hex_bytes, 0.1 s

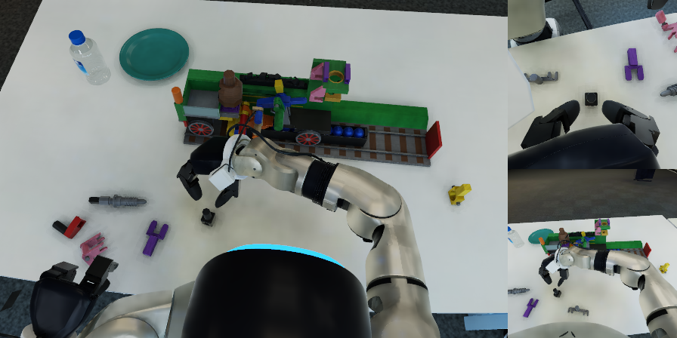R -84 624 249, -18 86 -47, -94 -1 34, 30, tips -16 60 133, -16 97 130, -51 38 63. L -250 635 115, 23 73 64, 46 -66 59, 31, tips 5 60 127, 6 98 133, 43 37 57. Camera 699, 0 90 44, 100 0 0

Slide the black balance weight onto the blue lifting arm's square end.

8008008008008008009EF80080080080080080080080080081C7D780182D84A7C49C5800800800800800800800800800
